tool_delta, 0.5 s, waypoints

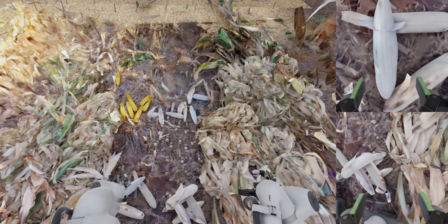R 417 961 180, -36 90 26, 93 36 4, 90. L -317 1223 232, 19 97 15, 61 0 -79, 90. Camera 1547, 0 79 61, 100 0 0

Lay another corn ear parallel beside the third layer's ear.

R500500500 L511489527499495502501
